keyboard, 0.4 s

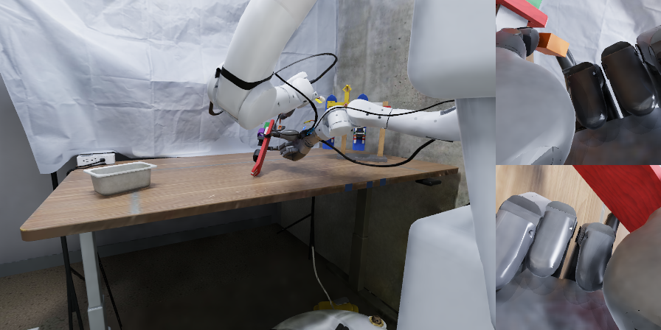R 78 120 1017, -99 11 -3, -7 -81 -59, 49, tips -75 -136 221, -75 -198 222, -31 -144 124, -10 -148 122, 4 -150 111. L 126 8 1046, -55 52 65, 26 -64 73, 17, tips -48 147 223, -47 175 225, -23 143 133, -3 147 129, 11 154 117. Camera 228, 0 20 98, 100 0 0

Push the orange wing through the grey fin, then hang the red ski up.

R> x45 L> f7 w4 x17
